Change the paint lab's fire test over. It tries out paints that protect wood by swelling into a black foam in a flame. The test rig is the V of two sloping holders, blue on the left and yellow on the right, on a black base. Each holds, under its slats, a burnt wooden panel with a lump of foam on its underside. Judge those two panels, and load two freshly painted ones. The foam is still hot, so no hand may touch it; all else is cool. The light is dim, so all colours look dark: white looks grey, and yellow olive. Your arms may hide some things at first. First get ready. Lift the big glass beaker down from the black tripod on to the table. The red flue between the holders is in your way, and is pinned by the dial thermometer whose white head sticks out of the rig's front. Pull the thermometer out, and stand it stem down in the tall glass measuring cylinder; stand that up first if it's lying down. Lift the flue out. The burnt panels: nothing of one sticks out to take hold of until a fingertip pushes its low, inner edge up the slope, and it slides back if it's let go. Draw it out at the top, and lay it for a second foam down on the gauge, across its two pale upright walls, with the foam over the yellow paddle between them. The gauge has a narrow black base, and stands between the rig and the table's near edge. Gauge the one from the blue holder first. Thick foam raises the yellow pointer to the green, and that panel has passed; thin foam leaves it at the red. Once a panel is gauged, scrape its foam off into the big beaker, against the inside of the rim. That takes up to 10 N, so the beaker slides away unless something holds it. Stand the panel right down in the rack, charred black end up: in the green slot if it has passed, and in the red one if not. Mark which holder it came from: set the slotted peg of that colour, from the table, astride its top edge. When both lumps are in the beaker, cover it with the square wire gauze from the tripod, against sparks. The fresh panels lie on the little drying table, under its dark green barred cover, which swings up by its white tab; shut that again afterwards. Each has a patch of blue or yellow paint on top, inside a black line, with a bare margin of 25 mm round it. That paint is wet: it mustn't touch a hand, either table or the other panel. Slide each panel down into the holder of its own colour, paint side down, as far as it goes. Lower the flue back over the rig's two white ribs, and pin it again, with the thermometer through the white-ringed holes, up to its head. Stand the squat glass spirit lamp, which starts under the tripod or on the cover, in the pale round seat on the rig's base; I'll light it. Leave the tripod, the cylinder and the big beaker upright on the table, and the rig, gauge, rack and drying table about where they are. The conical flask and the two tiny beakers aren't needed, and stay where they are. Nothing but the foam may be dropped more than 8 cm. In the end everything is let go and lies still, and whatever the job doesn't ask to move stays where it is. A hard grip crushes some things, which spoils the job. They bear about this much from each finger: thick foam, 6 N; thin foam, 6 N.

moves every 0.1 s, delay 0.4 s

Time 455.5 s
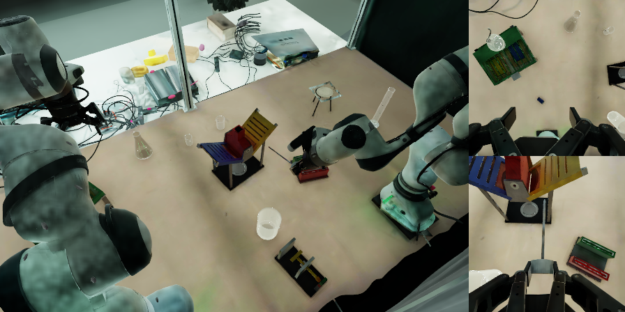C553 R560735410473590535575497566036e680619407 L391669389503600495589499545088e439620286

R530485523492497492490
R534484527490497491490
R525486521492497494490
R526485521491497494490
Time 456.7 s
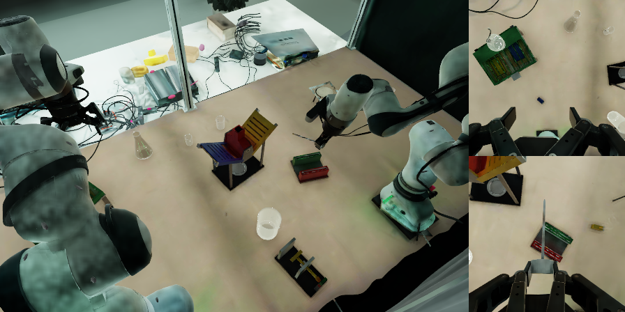C553 R587726431493598519570491570036e706625416 L391669389503600495589499545088e439620286

R523479524491498494490
R527478529490498492490
R519481522491499495490
R520480523490499495490
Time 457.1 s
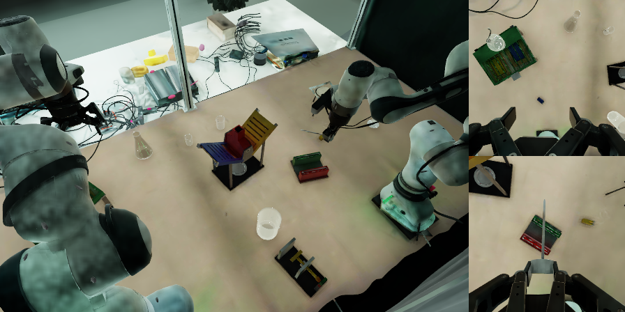C553 R596723438500599513569491572036e711628417 L391669389503600495589499545088e439620286

R522479524490498494490
R527477528489498492490
R518480522491498495490
R519479523491499495490
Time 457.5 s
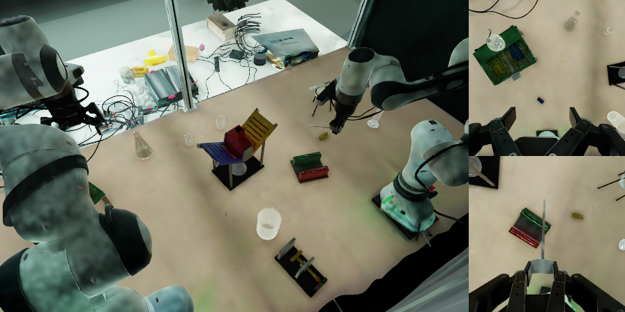C553 R604720445507599507567490574036e714629416 L391669389503600495589499545088e439620286

R522479524490498494490
R527477529490498493490e485491494
R518480524491499495490e485491493
R518479526491499494490
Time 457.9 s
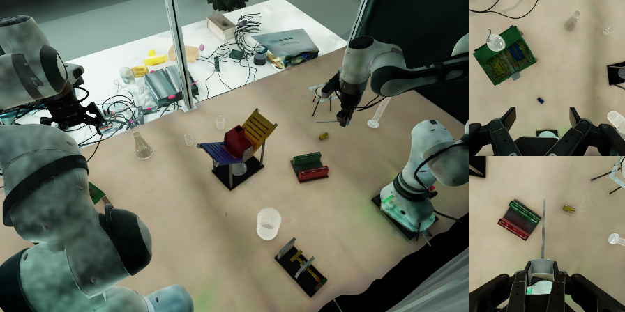C553 R613717452514599501565489575036e715630417 L391669389503600495589499545088e439620286

R520480527491499493490
R524478531490499491490
R516481526492499493490
R518480529492499493490
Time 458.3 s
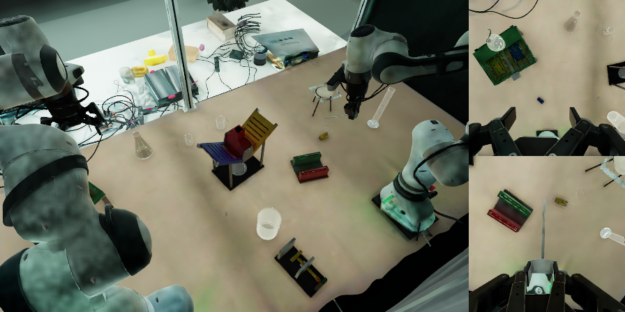C553 R622713458520598496563490577036e715630416 L391669389503600495589499545088e439620286

R520479531492499492490
R526478535492499491490
R518481531494499493490
R520480533494498493490
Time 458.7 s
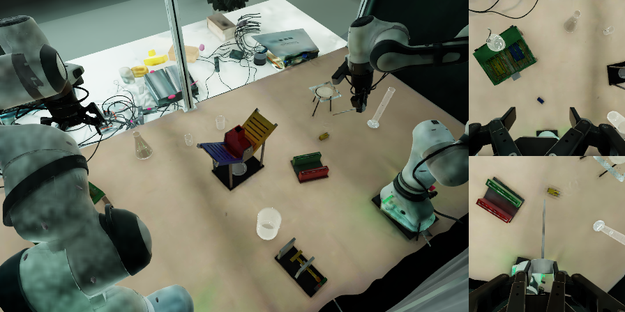C553 R630710465527596489561492579036e713629416 L391669389503600495589499545088e439620286

R523478535494498492490
R529476539493498490490e459485499
R520479533495498492490e463486498
R521479534495498492490
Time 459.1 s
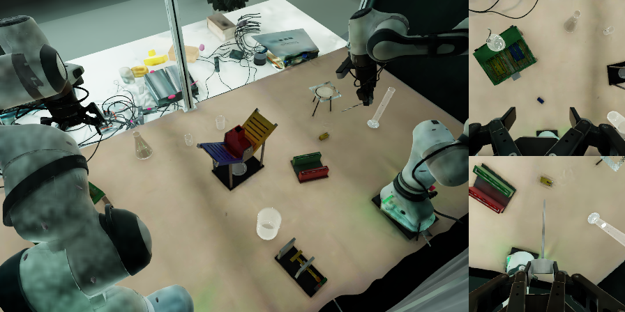C553 R638707471533593482560494580036e709627417 L391669389503600495589499545088e439620286

R523478535495498491490
R528476539494498490490
R521478533495499492490
R521477534495498492490
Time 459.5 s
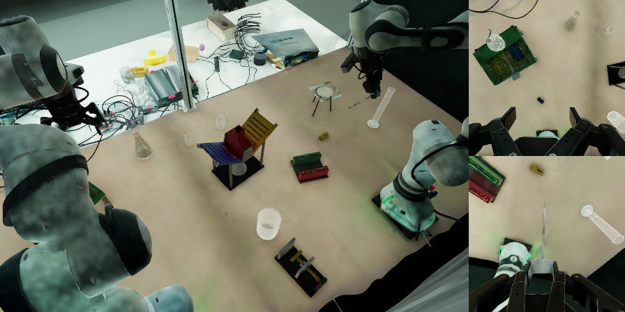C553 R646703478540589477558495581036e704625418 L391669389503600495589499545088e439620286

R523475535495498491490
R527473538494497490490
R519476532496498492490
R519475533496498491490
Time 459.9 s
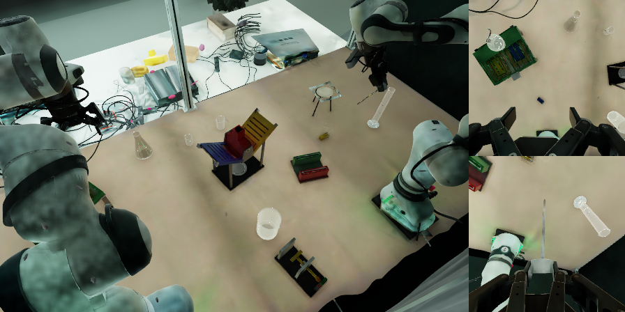C553 R655701485546584472556496582036e698623418 L391669389503600495589499545088e439620286

R520473534495497490490
R525471538494497489490
R518473531496498491490
R518471532496497490490
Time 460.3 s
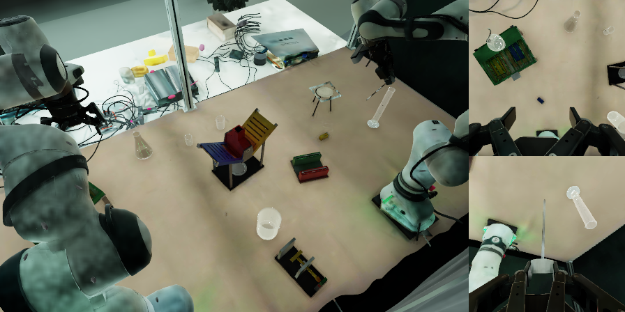C553 R664698492552579468555498584036e689622420 L391669389503600495589499545088e439620286

R518471534496497490490
R521471536496497490490
R515475532497498491490e435512509
R511478531498498492490
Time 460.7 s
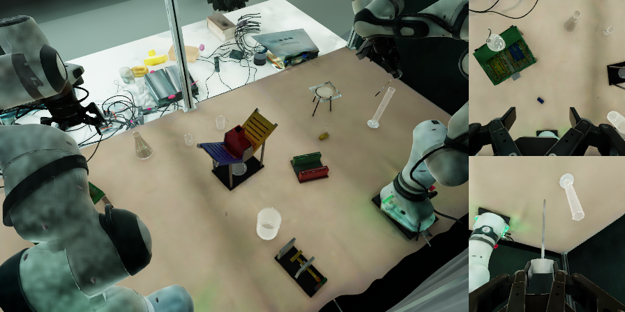C553 R673695499558573464553500585036e678621421 L391669389503600495589499545088e439620286

R506482530498498494490
R504485529498498496490
R502487527499498497490
R499489525499498498490
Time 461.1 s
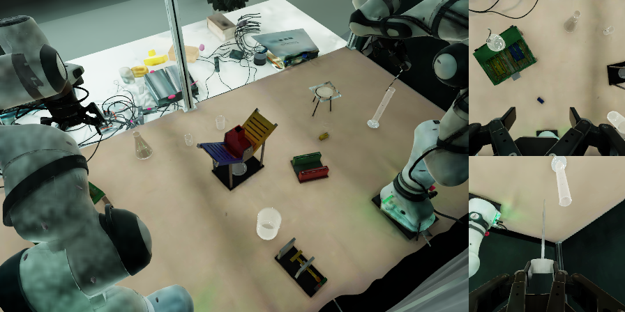C553 R681689505565566461551500586036e665622422 L391669389503600495589499545088e439620286

R496491523
R495493522500498500490
R494494521501498500490
R494494521501498500490
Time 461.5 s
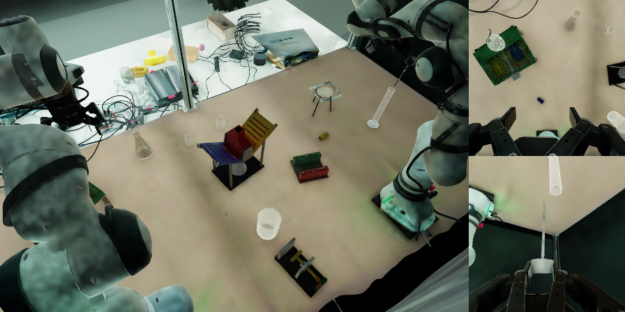C553 R687686509569560459551500586036e656624424 L391669389503600495589499545088e439620286

R494494521
R492495519
R490496518
R489497516501498501490
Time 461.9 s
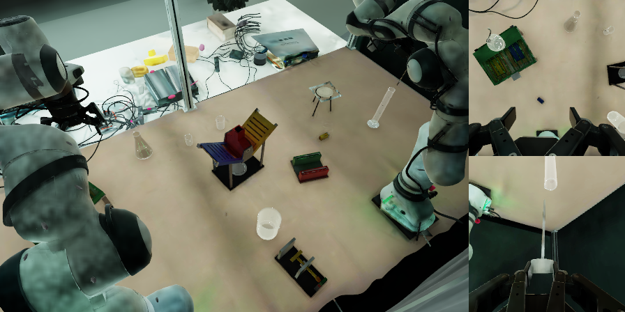C553 R689684511570557458551501586036e652626426 L391669389503600495589499545088e439620286

R488498515501498502490
R488498515502498502490
R487498515502498502490
R489497513502498502490
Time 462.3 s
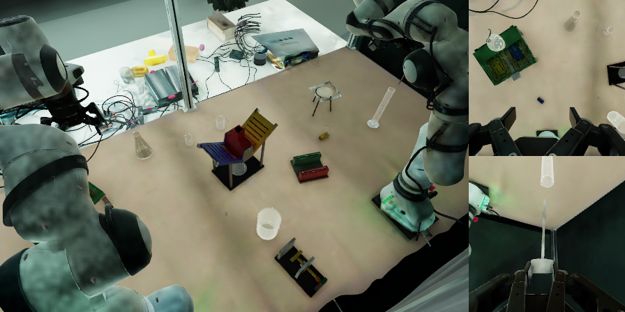C553 R691684512571556458551500586036e651627428 L391669389503600495589499545088e439620286

R492498509
R497499505
hold
hold
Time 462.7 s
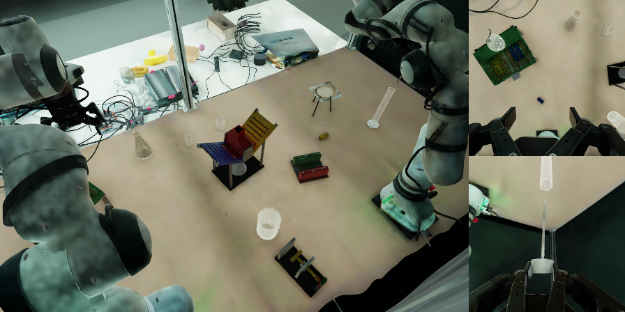C553 R689684515571557459550501587036e649628428 L391669389503600495589499545088e439620286

hold
hold
hold
hold
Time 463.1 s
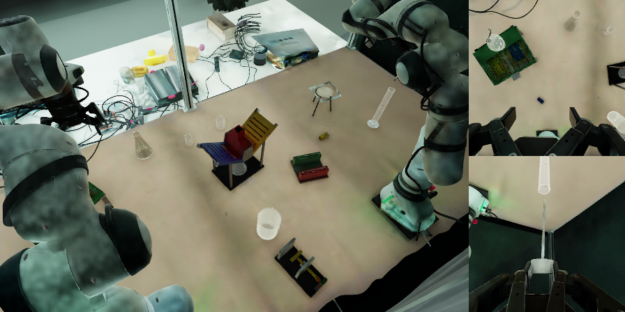C553 R687683517571558460549500587036e647629429 L391669389503600495589499545088e439620286

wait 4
R500506498499500499490
R500511498497500497490
R500518498497500497490
R501523499498500497490
R502525500499501497490
R503526500499501497490
R503526500500502497490
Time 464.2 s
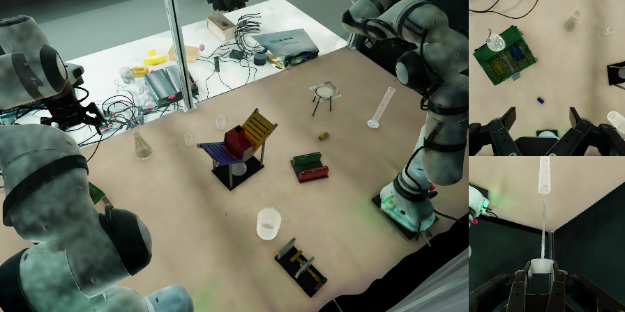C553 R687684516571557460549501587036e647629430 L391669389503600495589499545088e439620286

R503526500500502497490
R503532500501502497490
R503538500501502497490
R503545499501502497490
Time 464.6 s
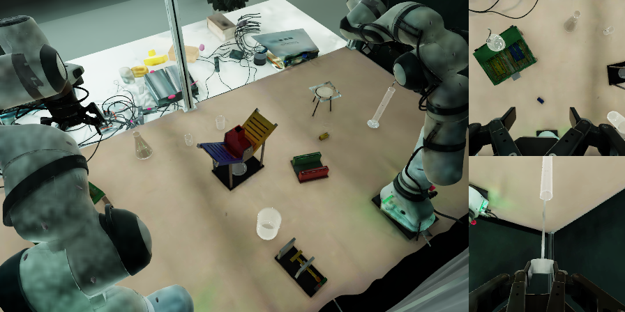C553 R687690516572556459548503588036e646630430 L391669389503600495589499545088e439620286

R503550499500502497490
R504543499500502497490
R505542499500502496490e490511511
R505539499501502497490e491510511
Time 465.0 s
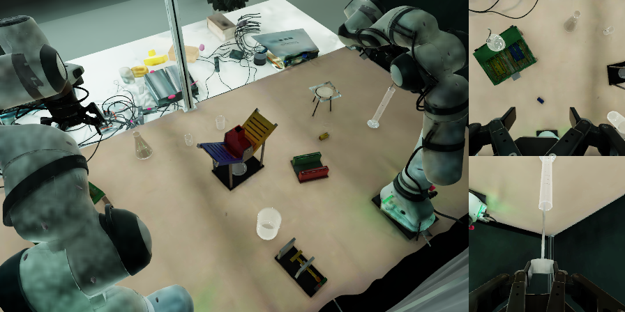C553 R687699517572557460548503588036e644631431 L391669389503600495589499545088e439620286

R505536499501502497490
R505529498501502498490
R505525498500502497490
R505522498500502497490
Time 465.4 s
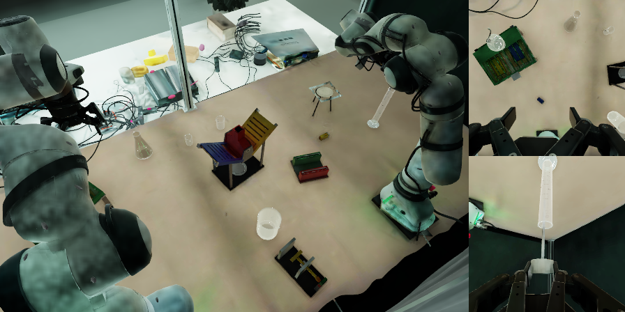C553 R686712517572556459547503588036e641634434 L391669389503600495589499545088e439620286

R506520498500502497490
R506518498501502498490
R506516498501502498490
R506512498501502498490
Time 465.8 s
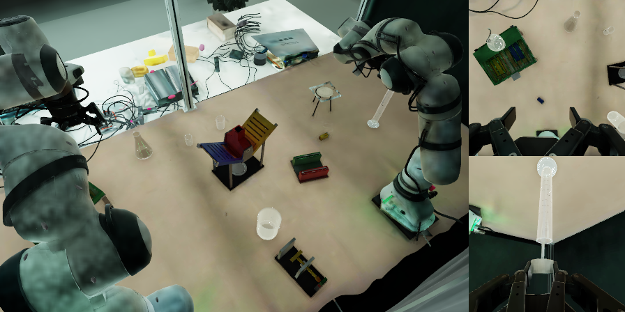C553 R686720517572556460547502588036e639636435 L391669389503600495589499545088e439620286

R506511498500502498490
R506512498500502498490
R506514498500502498490
R506512498500502497490
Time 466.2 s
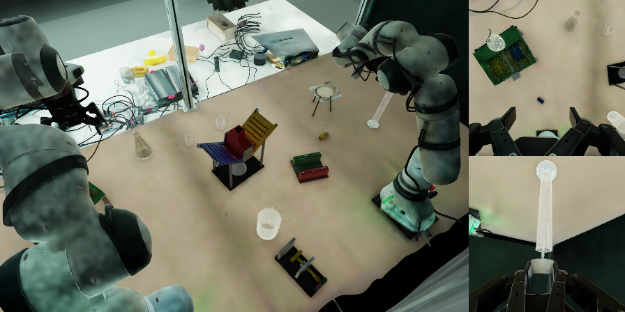C553 R686724517572556460547502588036e638637436 L391669389503600495589499545088e439620286

R506509498500502497490
R506507498501502497490
R506506498501502498490
R506505498501502498490
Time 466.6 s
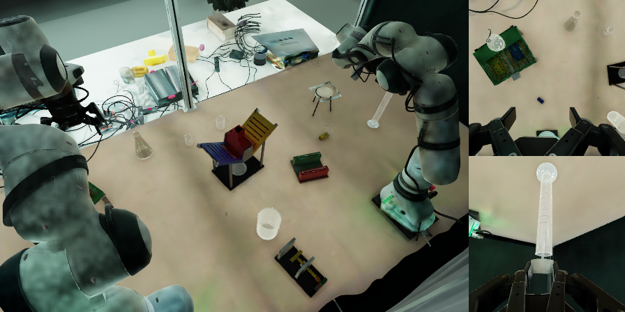C553 R686726517572556460547503588036e638638437 L391669389503600495589499545088e439620286

R506505497500502498490
R505504498
R503503499
R501502500
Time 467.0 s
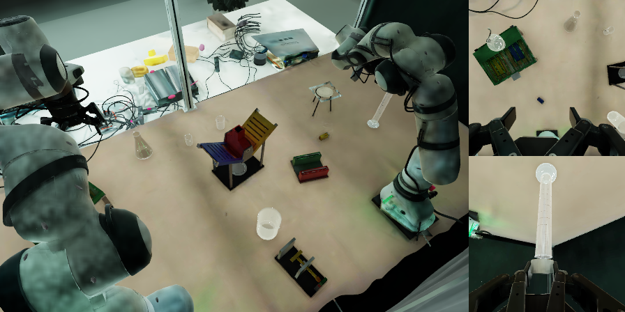C553 R686727517573556460547502588036e637638437 L391669389503600495589499545088e439620286

hold
hold
hold
hold
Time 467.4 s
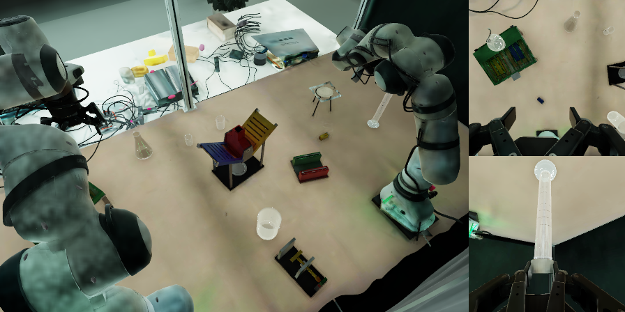C553 R688728516573555458549501587036e637639438 L391669389503600495589499545088e439620286

hold
R500498500501500500525 L513505506501499501474
R500498500501500500525 L526509512502499501474
R500499500500500500525 L538514518503498502477
R500498500500500501519 L531513515503498502487
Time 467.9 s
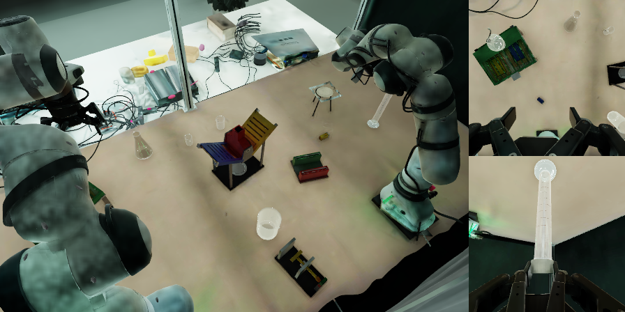C553 R688728516573554458549501587036e636639438 L391669389503600495589499545088e439620286

R493493504500500501510 L533514514503497502500
R486488508 L533514513504497502500
R480484510 L538515515505496502500
R483486507 L530511511504497502500
